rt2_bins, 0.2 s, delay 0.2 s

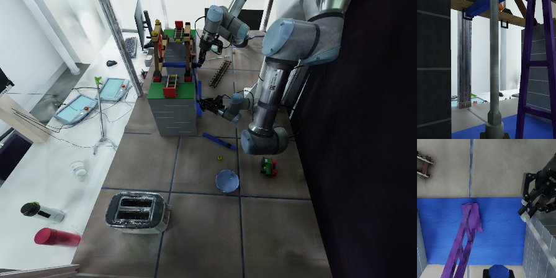R 484 74 346, 31 2 -95, -6 100 0, 21. L 485 161 117, 86 -51 0, -51 -86 0, 20. Camera 384 1118 1019, 2 -57 -82, -100 -5 1

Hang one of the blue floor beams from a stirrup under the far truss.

0 129 128 128 128 128 128 255 128 128 128 128 128 128 254
